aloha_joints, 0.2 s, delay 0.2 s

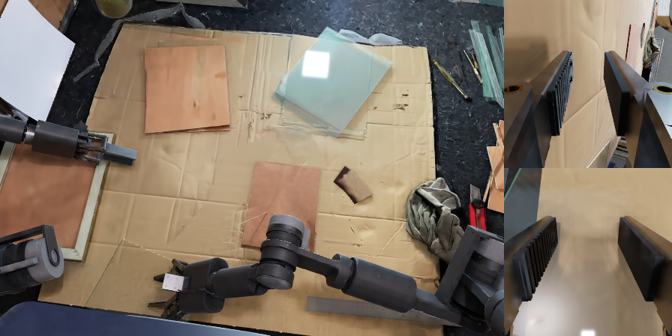R joints -55 90 14 -97 41 63 -9, 211 163 24, -1 66 -75, 100 2 0, 45. L joints -111 -90 66 -84 -58 112 -4, 485 292 45, 10 -89 -45, 5 -44 89, 23. Camera 49 -49 975, 43 6 -90, 14 -99 0
[-1.943, -1.571, 1.155, -1.460, -1.008, 1.950, -0.067, 0.30, -0.953, 1.574, 0.245, -1.697, 0.722, 1.100, -0.154, 0.61]

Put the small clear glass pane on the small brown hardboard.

[-1.943, -1.571, 1.155, -1.460, -1.008, 1.950, -0.067, 0.32, -0.943, 1.581, 0.221, -1.710, 0.708, 1.108, -0.129, 0.62]
